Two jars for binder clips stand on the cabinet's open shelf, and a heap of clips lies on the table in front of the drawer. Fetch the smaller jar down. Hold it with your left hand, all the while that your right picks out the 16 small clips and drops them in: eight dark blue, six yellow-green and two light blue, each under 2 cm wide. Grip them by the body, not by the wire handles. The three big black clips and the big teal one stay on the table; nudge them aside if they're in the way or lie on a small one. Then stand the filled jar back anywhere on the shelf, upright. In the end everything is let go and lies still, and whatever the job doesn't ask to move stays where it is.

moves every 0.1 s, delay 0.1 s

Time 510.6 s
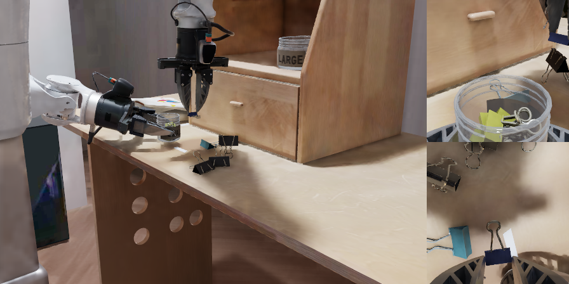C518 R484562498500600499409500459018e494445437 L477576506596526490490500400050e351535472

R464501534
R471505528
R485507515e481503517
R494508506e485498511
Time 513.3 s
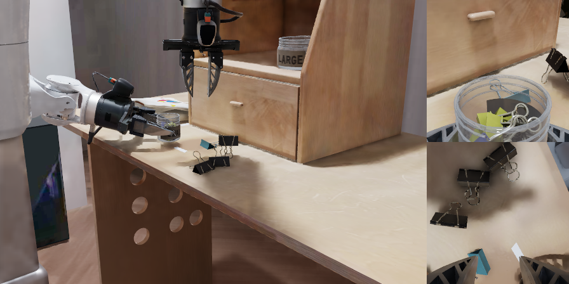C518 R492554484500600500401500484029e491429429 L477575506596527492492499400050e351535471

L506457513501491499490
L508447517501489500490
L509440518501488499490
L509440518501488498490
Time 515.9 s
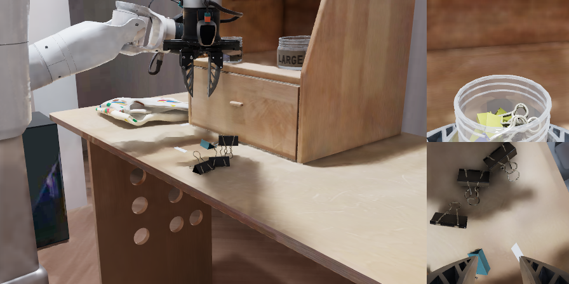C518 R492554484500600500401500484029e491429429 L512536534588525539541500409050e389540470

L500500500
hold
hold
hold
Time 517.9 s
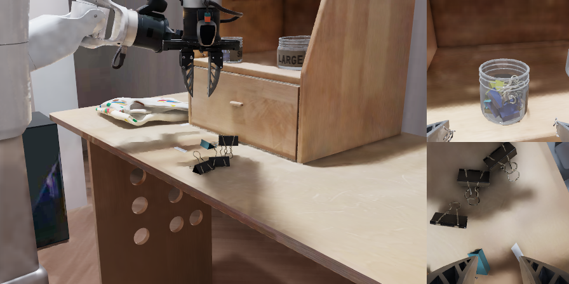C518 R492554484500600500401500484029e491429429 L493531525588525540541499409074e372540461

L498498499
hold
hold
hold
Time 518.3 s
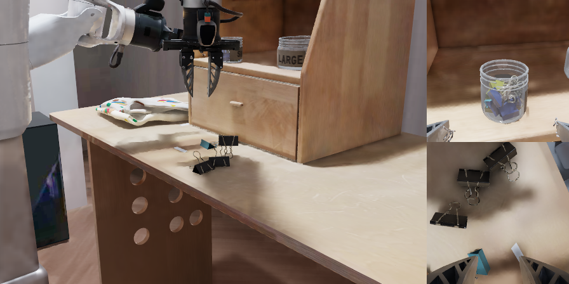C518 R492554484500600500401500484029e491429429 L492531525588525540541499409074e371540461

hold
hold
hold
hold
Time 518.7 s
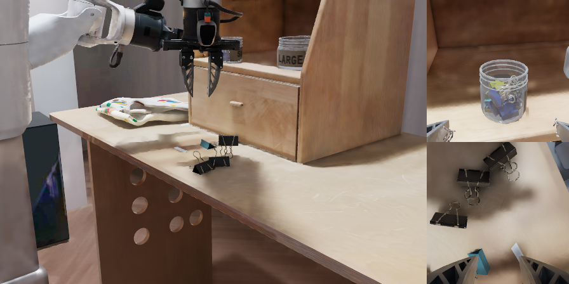C518 R492554484500600500401500484029e491429429 L492531525588525539541500409074e371540461

hold
hold
hold
hold
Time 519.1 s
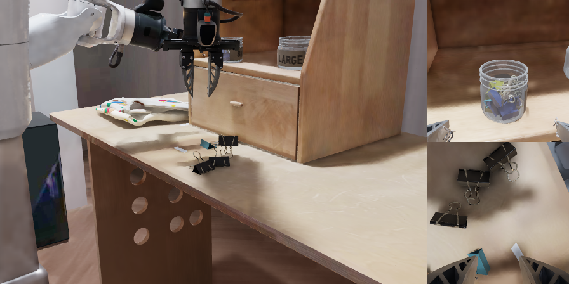C518 R492554484500600500401500484029e491429429 L492531525588525539541500409074e371540461

hold
hold
hold
hold
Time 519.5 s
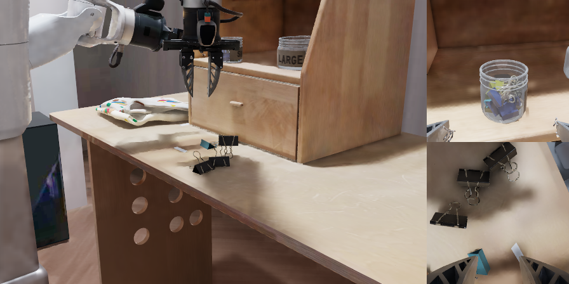C518 R492554484500600500401500484029e491429429 L492531525588525539541500409074e371540461

done
